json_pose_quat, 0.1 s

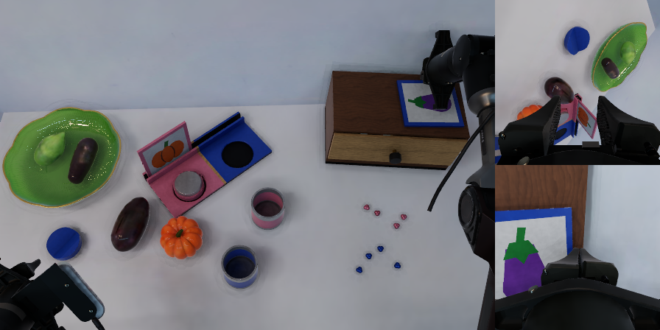R 600 -353 147, 53 -2 -85, 85 -4 53, 0. L 192 320 194, 64 11 -76, 60 55 58, 38. Camera 3 2 855, 49 1 -87, -1 -100 -2
{"right": {"position": [0.600, -0.353, 0.147], "rotation": [0.197, 0.694, 0.665, 0.192], "gripper": 0.000}, "left": {"position": [0.192, 0.320, 0.194], "rotation": [0.276, 0.426, 0.837, 0.206], "gripper": 0.038}}

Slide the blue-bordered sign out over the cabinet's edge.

{"right": {"position": [0.601, -0.352, 0.133], "rotation": [0.195, 0.695, 0.666, 0.190]}, "left": {"rotation": [0.276, 0.426, 0.836, 0.206]}}
